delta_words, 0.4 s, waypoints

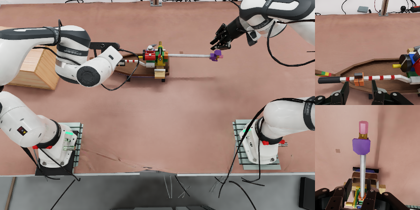R 277 773 631, -53 85 2, -1 2 -100, 30. L -212 782 551, 3 72 69, 100 -2 -3, 44. Camera 1027, 0 93 37, 100 0 0

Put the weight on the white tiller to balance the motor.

R tipaway 0 open 1 L left 6 up 6 near 6 tipaway 1 close 1
